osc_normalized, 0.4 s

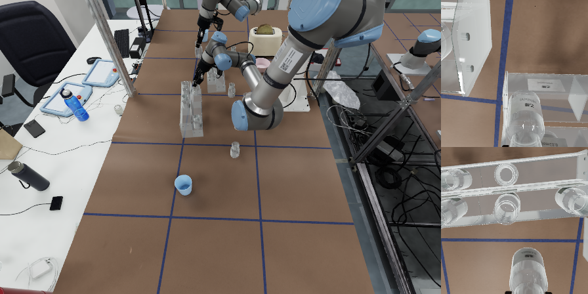R 542 -168 257, 34 -1 -94, 2 100 0, 39. L 557 27 128, 50 5 -87, -10 100 0, 39. Camera 367 1110 1000, 2 -58 -82, -100 -3 -1

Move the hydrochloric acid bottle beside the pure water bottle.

[0.002, -0.004, 0.002, 0.000, 0.000, 0.000, 1.00, 0.003, 0.000, -0.106, 0.000, 0.000, 0.000, 0.87]
